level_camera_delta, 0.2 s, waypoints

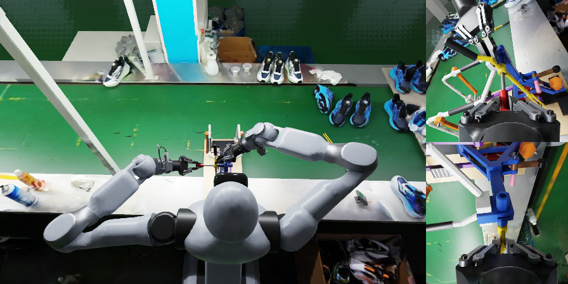R 5 1039 550, -72 69 -10, 0 -14 -99, 10. L -75 1061 544, 77 57 30, -2 48 -88, 16. Camera 1330, -1 84 54, 100 1 0

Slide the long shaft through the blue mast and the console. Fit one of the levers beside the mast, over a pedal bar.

R501501500500500499512 L500500500500500500484
